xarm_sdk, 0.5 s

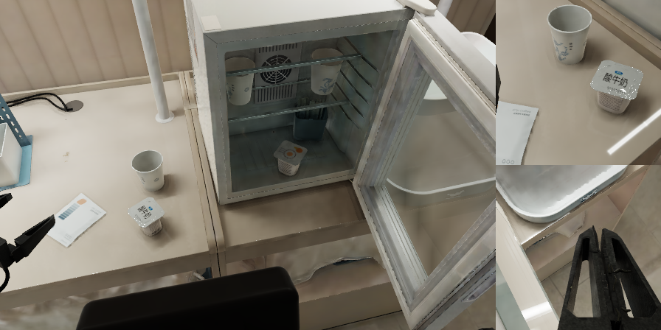R 209 -474 470, 66 -44 -60, -55 -83 0, 0. L 344 255 260, 78 -59 -20, -60 -80 0, 91. Camera -50 -19 731, 66 -14 -74, -20 -98 0
right.set_servo_cartesian([208.8, -473.7, 470.3, 179.6, -52.9, -33.2])
right.set_gripper_position(0)
left.set_servo_cartesian([343.9, 255.5, 260.0, 179.0, -78.2, -35.9])
left.set_gripper_position(845)

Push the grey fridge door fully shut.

right.set_servo_cartesian([218.6, -409.2, 437.5, 180.0, -47.5, -18.9])
right.set_gripper_position(3)
left.set_servo_cartesian([343.9, 255.6, 260.0, 178.8, -78.2, -35.7])
left.set_gripper_position(848)
